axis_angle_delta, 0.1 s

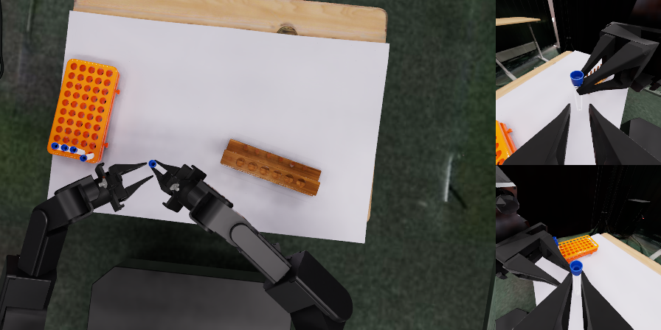R 489 70 210, 48 81 -34, 86 -51 0, 12. L 475 99 188, 51 -78 -37, -84 -54 0, 27. Camera 469 -128 1507, 4 1 -100, 12 -99 0

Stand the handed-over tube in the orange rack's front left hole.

right position: 0.0 0.0 0.0; gripper: 0.5
left position: 1.2 -1.7 -0.5; rotation: -0.40 0.91 0.13 1.2; gripper: 2.8
